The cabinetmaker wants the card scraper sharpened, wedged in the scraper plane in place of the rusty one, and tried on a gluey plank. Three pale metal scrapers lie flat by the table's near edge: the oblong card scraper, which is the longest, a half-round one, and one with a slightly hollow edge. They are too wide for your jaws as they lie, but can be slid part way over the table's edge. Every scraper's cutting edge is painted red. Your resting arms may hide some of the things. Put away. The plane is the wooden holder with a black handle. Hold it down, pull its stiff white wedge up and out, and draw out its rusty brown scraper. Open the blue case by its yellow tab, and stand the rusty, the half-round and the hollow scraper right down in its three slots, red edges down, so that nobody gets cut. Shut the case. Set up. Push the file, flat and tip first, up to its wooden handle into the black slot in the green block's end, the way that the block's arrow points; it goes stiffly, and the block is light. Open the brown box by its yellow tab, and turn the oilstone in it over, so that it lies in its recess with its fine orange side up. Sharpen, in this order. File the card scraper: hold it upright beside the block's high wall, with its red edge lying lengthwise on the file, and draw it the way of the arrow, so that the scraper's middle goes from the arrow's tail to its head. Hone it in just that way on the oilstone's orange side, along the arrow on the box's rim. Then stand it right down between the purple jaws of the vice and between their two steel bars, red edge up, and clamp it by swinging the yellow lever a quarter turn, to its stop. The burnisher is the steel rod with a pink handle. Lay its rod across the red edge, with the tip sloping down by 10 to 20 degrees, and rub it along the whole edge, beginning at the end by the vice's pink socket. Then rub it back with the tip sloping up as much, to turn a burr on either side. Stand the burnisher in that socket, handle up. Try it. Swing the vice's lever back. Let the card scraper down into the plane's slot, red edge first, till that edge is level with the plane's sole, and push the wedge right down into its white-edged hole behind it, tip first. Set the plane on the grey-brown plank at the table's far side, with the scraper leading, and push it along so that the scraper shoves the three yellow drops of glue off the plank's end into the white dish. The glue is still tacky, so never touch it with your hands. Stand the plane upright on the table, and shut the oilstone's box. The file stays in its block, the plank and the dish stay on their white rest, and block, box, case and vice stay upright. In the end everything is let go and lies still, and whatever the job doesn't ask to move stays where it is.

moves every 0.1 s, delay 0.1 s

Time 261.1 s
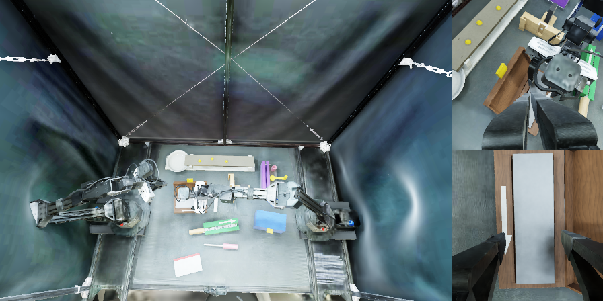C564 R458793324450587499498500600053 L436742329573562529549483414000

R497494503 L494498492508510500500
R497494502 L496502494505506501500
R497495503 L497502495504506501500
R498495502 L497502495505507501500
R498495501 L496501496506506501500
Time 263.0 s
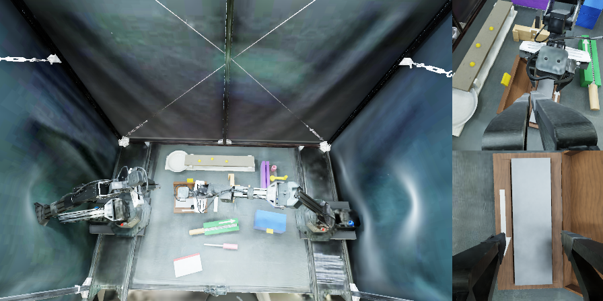C564 R457792324449586499498500600053 L432737325579554527531501405000

L502506498
L502506499
L502506499
L502507499
L502506499
R500507501 L502506499
R500512501 L502506499
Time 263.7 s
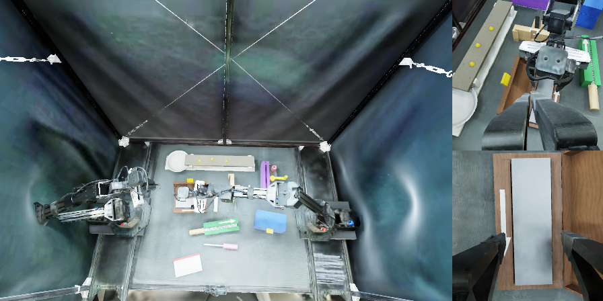C564 R457792324449586499498500600054 L432737325579555527531501405000

R501517501 L501506499
R503518500 L501506499
R504519499 L502507499
R504520499 L502506499
R504521500 L502507499
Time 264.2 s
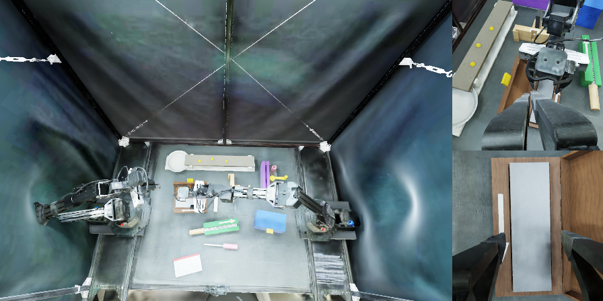C564 R456793325447585499498500600054 L432737325579554527531501405000

R505523499 L502506499
R505522499 L502506499
R505521500 L502506499
R505518499 L502506499
R505515499 L502506499
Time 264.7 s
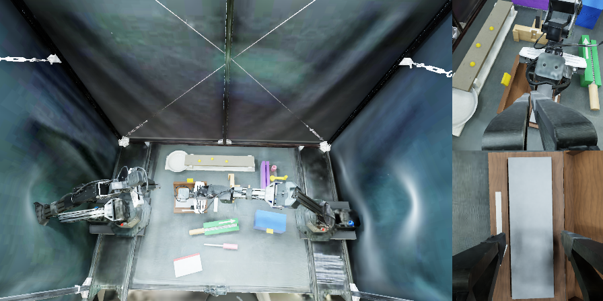C564 R456797325447585499498500600054 L432737325579554527531501405000

R505513499 L502506499
R505514499 L502506499
R505513500 L502506499
R505513499 L502506499
R504512499 L502506499
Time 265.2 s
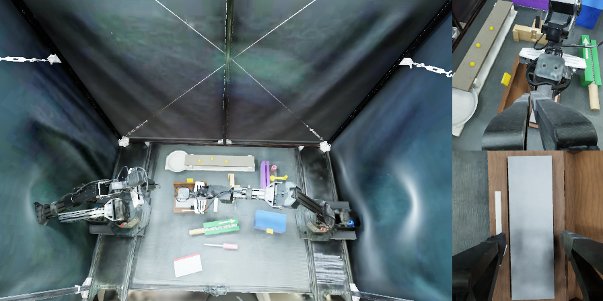C564 R456797325447585499498500600054 L432737325579554527531501405000

R505513499 L502506499
R504510499 L502506499
R503509500 L502506500
R503507500 L502507499
R503508500 L502507499
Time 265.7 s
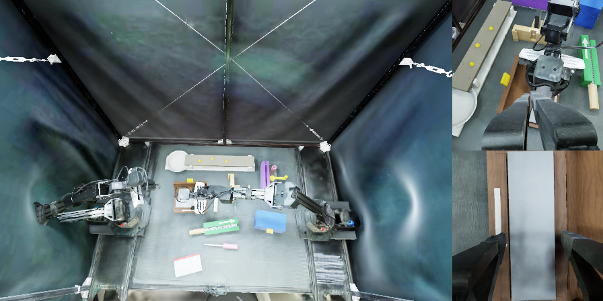C564 R456799325448585499498500600054 L432737325580555527531501405000

R503507500 L502506500
R503507500 L502506499
R503507500 L502507499
R503507500 L502506500
R503507500 L502506499
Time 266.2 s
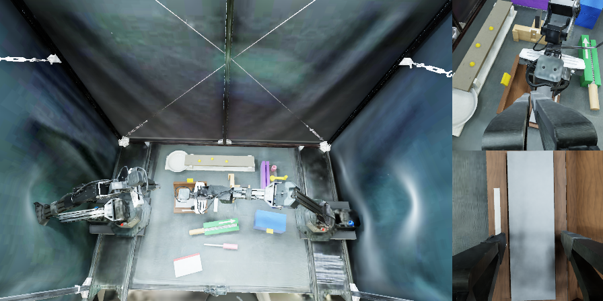C564 R456799325448585499498500600054 L432737325579555527531501405000

R502505500 L502506499
R501503500 L502506499
R501502499 L502506499
L502506499
L502505500
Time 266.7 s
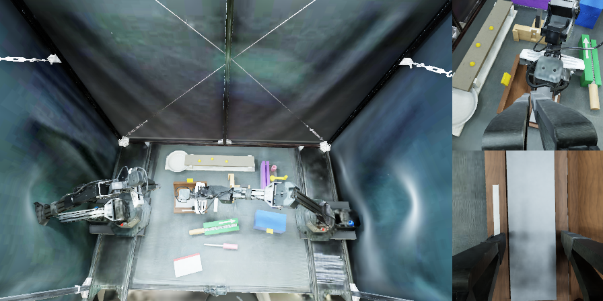C564 R457800325449586499498500600054 L432738325579555527531501405000

L502504500
L502505500
L501505500
L502505500
L502505500
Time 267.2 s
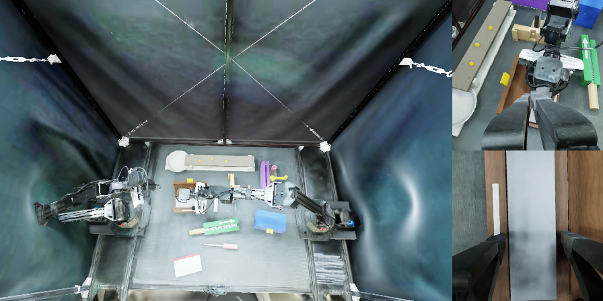C564 R457800325449586499498500600054 L432738325579555527531501405000

L502505499
L502505500
R499500499500500500460 L502505499
R500500500500500500460 L502505500
R500500500500500500460 L502505500
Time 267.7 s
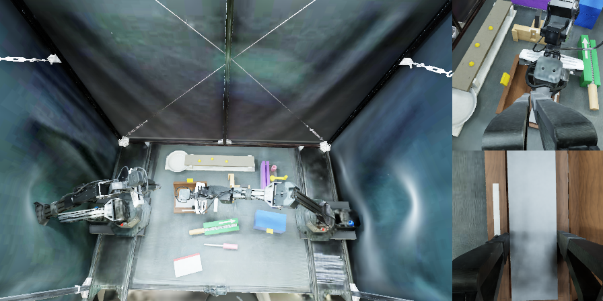C564 R457800325449586499498500600046 L432738325579555527531501405000

R500500500500500500460 L501505500
R500500500500500500460 L501505500
L501505500
L501505500
L501505500
L501505500
L501504500
